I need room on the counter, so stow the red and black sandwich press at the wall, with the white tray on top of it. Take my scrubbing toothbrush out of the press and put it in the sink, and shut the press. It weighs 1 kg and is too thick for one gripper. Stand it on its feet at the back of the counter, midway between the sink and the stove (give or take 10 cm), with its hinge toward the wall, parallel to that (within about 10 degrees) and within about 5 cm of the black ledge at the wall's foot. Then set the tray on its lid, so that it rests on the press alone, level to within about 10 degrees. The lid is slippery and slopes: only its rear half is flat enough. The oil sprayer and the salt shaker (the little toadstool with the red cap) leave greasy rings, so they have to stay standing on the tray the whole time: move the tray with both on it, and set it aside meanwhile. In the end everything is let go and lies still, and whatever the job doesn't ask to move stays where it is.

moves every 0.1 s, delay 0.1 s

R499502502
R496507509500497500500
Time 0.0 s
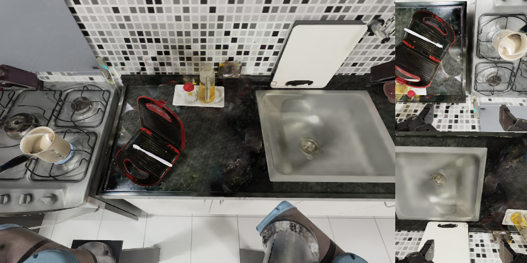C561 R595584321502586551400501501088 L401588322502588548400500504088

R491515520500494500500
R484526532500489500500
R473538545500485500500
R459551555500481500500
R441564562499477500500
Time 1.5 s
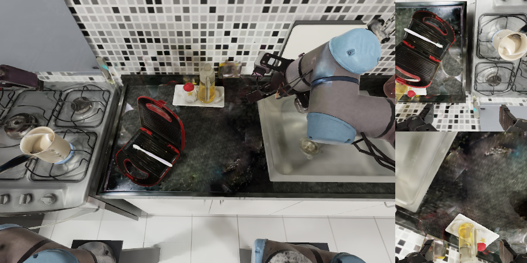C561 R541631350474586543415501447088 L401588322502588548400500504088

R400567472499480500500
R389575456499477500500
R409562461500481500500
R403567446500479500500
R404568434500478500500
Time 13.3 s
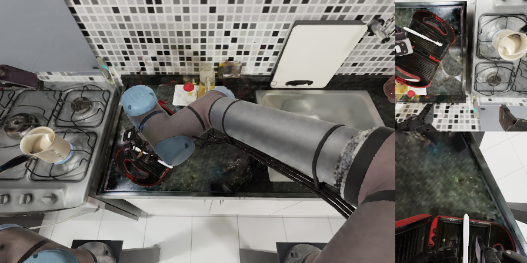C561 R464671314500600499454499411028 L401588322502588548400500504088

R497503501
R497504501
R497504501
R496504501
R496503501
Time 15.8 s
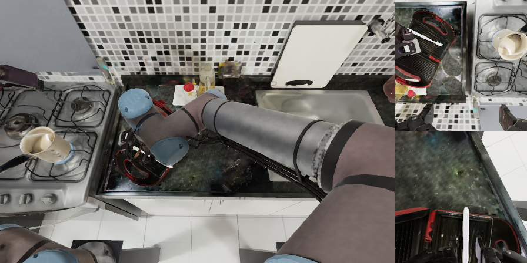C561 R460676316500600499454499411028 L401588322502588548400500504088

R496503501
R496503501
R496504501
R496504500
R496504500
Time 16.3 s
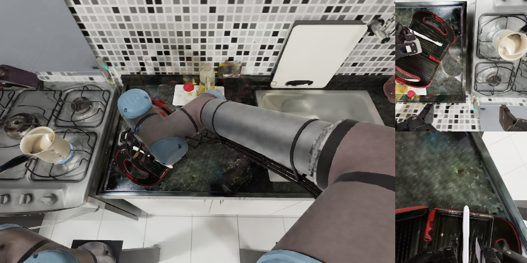C561 R459677316500600499454499411028 L401588322502588548400500504088

R496503500
R496503501
R497503501
R497503501
R497503501
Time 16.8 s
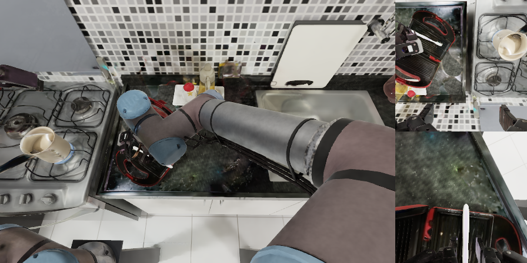C561 R459678317500600499454499411028 L401588322502588548400500504088

R496504501
R496504501
R496504501
R496503501
R497503501
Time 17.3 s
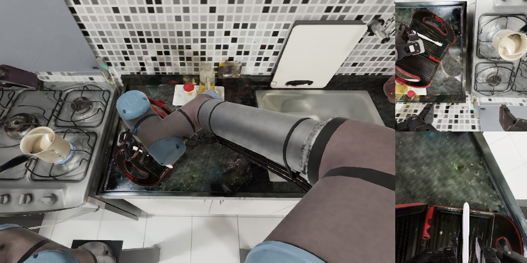C561 R458679317500600499454499411028 L401588322502588548400500504088

R497503501
R497503500
R496503500
R496504500
R496504501
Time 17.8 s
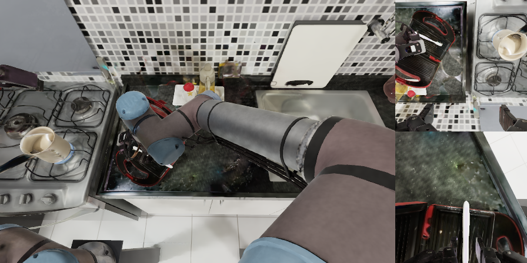C561 R457680317500600499454499411028 L401588322502588548400500504088

R496504501
R497504501
R497503501
R497503501
R496503501
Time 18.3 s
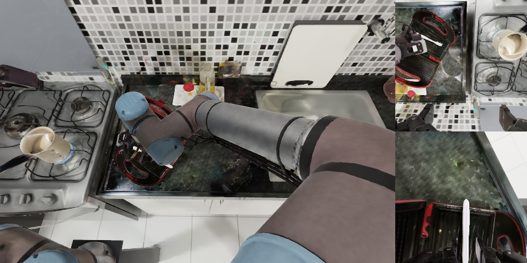C561 R456681318500600499454499411028 L401588322502588548400500504088

R496504500
R496504500
R496504500
R497504501
R497503501
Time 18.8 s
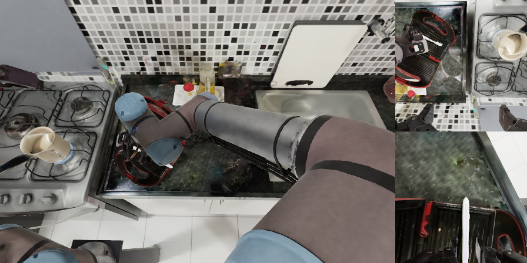C561 R456682318500600499454499411028 L401588322502588548400500504088

R497503501
R497503501
R496504501
R496504500
R496504500
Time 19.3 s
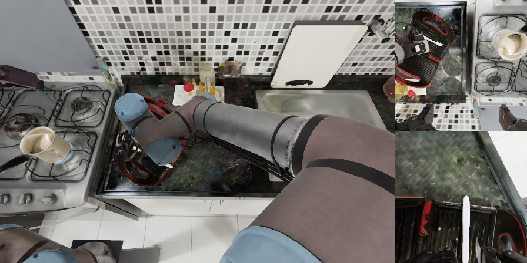C561 R455683318500600499454499411028 L401588322502588548400500504088

R496504500
R497503501
R497503501
R497503501
R496504501
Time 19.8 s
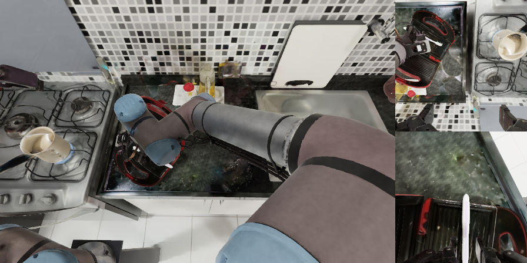C561 R454684318500600499454499411028 L401588322502588548400500504088

R496504501
R497503500
R497503500
R498503500
R498504500
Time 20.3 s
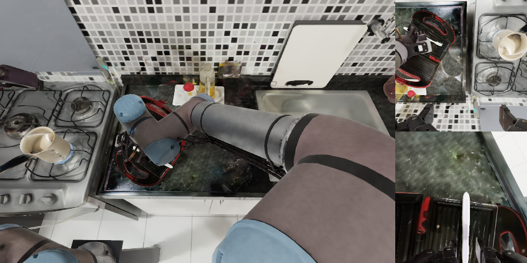C561 R454685319500600499454499411028 L401588322502588548400500504088

R498504500
R498504500
R498505500
R498505500
R498505500
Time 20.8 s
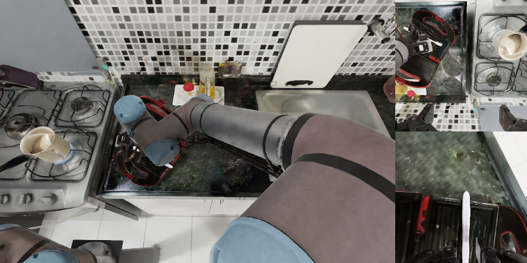C561 R453686319500600499454499411028 L401588322502588548400500504088

R498505500
R498504499
R498504499
R499504499
R499505499
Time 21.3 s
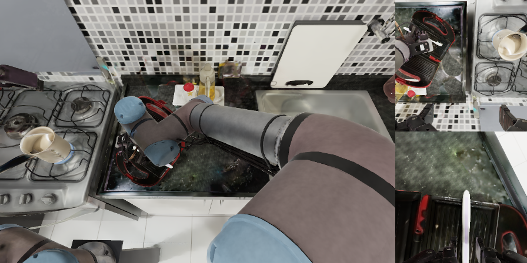C561 R453687319500600499454500411028 L401588322502588548400500504088

R499505500
R499505499
R499505499
R499505499
R499505499
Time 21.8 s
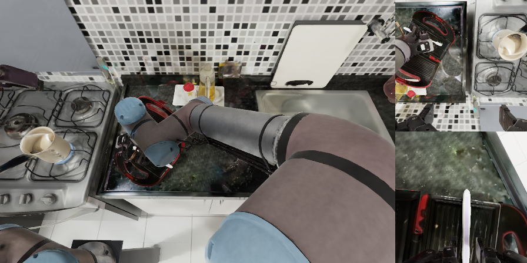C561 R453688319500600500454500411028 L401588322502588548400500504088

R499505499
R499505499
R499505499
R499506499
R499506499
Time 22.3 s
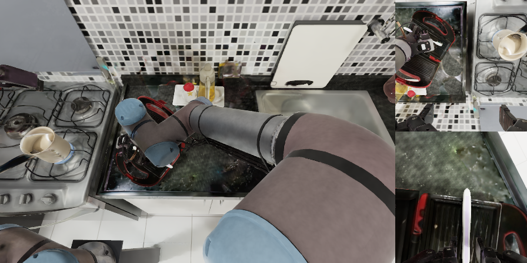C561 R453689319500600500454500411028 L401588322502588548400500504088

R500506499
R500505499
R500505499
R500505499
R500505499
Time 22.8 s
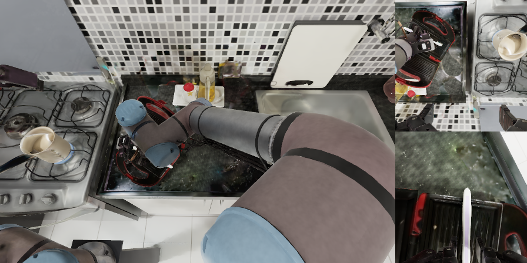C561 R453690319500600500454500411028 L401588322502588548400500504088

R500506499
R500505499
R500505499
R500505499
R500505499
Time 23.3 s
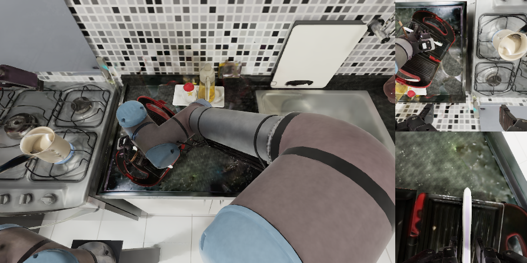C561 R453692319500600500454500411028 L401588322502588548400500504088

R500505499
R500505499
R500505499
R500505499
R500505499
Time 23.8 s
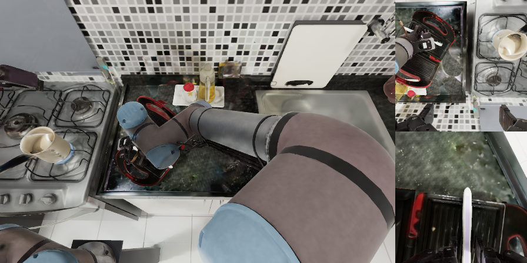C561 R453693319500600500454500411028 L401588322502588548400500504088

R500505499
R499505499
R499505499
R500505499
R500500500
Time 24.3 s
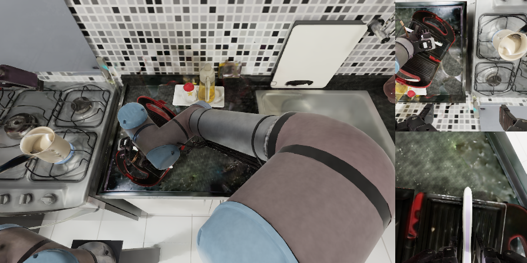C561 R453693319500600500454500411028 L401588322502588548400500504088

hold
R500499500
R501498499
R501497499
R500496499
R500496500
R499495500
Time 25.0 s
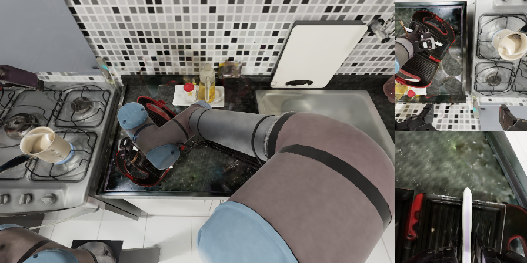C561 R453693319500600499454499411028 L401588322502588548400500504088

R499494501
R499495501
R499496501
R499497500
R499497500
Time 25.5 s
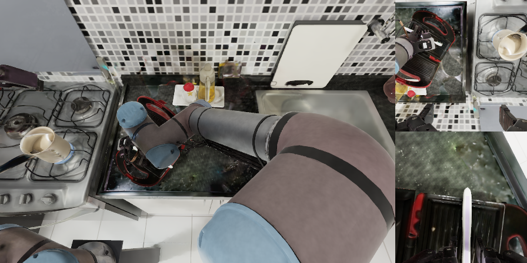C561 R453692319500600499454499411028 L401588322502588548400500504088

R499498500
hold
hold
hold
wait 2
R500501499500500500489
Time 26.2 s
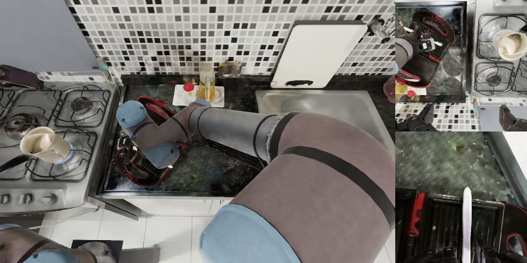C561 R453692319500600499454500411028 L401588322502588548400500504088

R500502499500500500489
R500502499500500500489
hold
R501502499500500500495
R501502500
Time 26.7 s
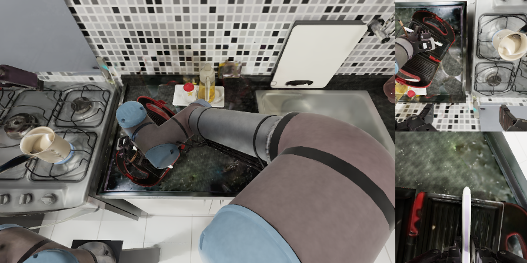C561 R452692319500600500454500411018 L401588322502588548400500504088

hold
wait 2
R500501500500500500482
R500501500500500500482
R500500500500500500482
hold
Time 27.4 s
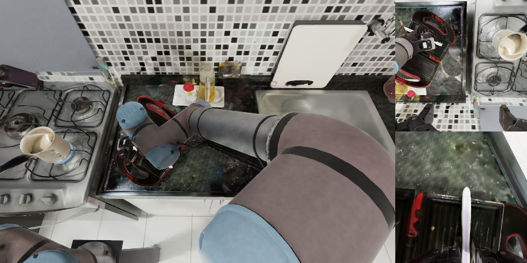C561 R452692319500600500454500411014 L401588322502588548400500504088

R500500500500500500490
R500500500500500500490
R500500500500500500490
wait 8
R501490500
R501480500
R507461497
R512444495
R527436487
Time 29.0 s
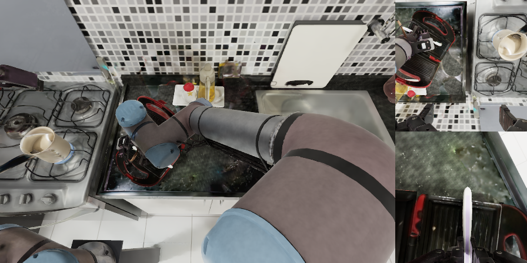C561 R453689319500600499454499411010 L401588322502588548400500504088

R540433480
R553436473
R561439468
R549455474
R552457473
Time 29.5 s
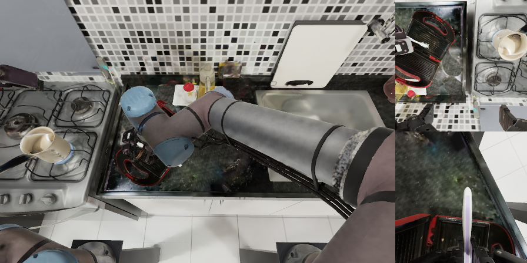C561 R465670313500600499454499411010 L401588322502588548400500504088

R555457472
R561454469
R566450466
R552461473
R553460472
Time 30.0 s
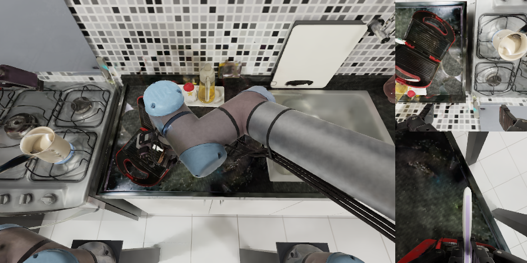C561 R482656304500600499454499411010 L401588322502588548400500504088

R555459472
R561454469
R566451466
R552461473
R536473481
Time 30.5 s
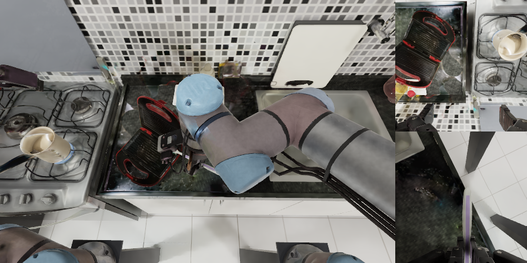C561 R499644296500600499454499411010 L401588322502588548400500504088

R521485489
R511492494
R505496497
R503498499
hold
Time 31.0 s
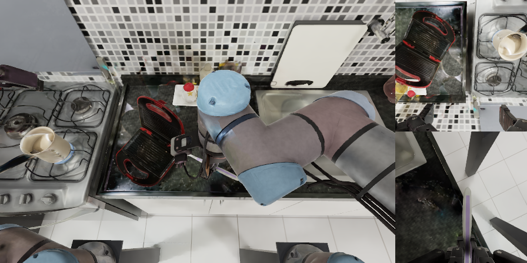C561 R506638292500600499454499411010 L401588322502588548400500504088

hold
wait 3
R500503506500502500490
R503508522500506500490
R510517546500512500490
R521529576500520500490
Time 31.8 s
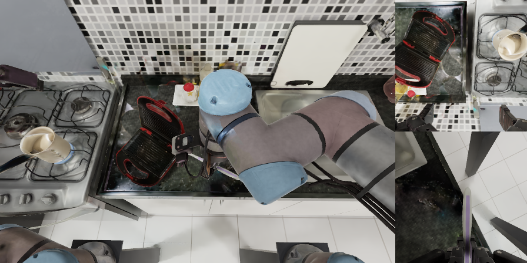C561 R507639294500600500452500412010 L401588322502588548400500504088

R537543605500528500490
R534538590500524500490
R552550607500530500490
R574565619500535500490
R564555597500529500490
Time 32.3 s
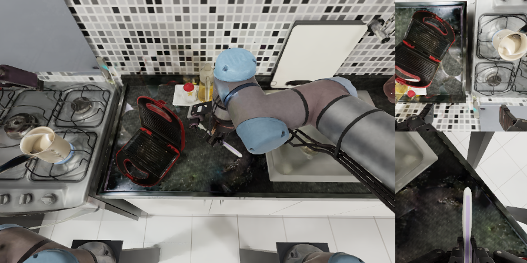C561 R516650320500600499432499426010 L401588322502588548400500504088

R590571608501536500490
R571555578501527500490
R599573588501533500490
R579557565500525500490
R609578572500533500490
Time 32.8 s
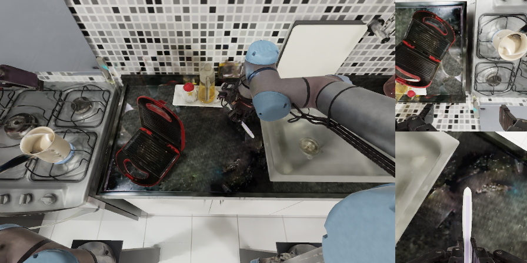C561 R539669349500600500412500452010 L401588322502588548400500504088

R587561552500525500490
R617582554500532500490
R591564538500525500490
R618583536500531500490
R592564525500524500490
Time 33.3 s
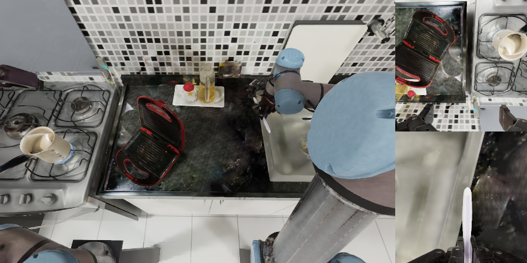C561 R568690367500600500402500480010 L401588322502588548400500504088

R615581519500530500490
R588563511500523500490
R605577504500527500490
R612584495500529500490
R591569493500523500490
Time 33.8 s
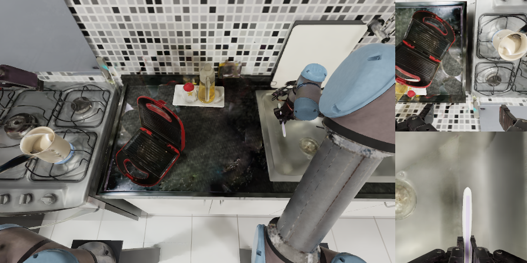C561 R599711372500600500400500508010 L401588322502588548400500504088

R590570487500523500490
R578562484500521500490
R563551485500517500490
R544536488500512500490
R527522492500507500490
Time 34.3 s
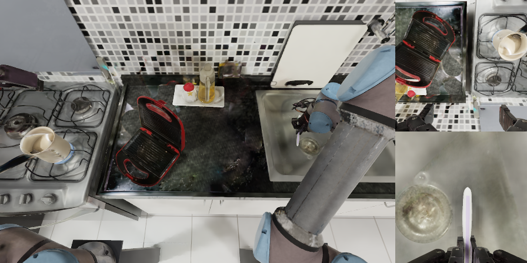C561 R625731369500600500405500531010 L401588322502588548400500504088

R514512496500504500490
R507506498
R503503500
R502501500
hold
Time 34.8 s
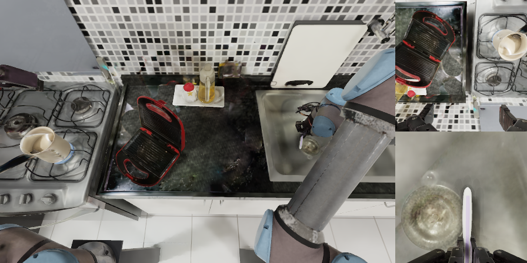C561 R629735367500600500406500535010 L401588322502588548400500504088

hold
hold
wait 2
R499500500500500500538
R499500500500500500538
R499490500500500500538
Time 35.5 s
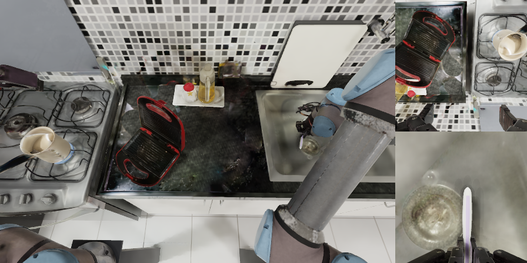C561 R630736367500600500406500535010 L401588322502588548400500504088

R499481500500500500538
R499463500500500500532
R499448500500500500516
R499455500
R499466500
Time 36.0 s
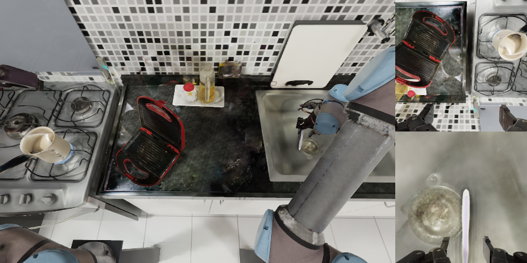C561 R630729367500600500407500535048 L401588322502588548400500504088

R499480500
R499489500
R500495500
hold
R500502500
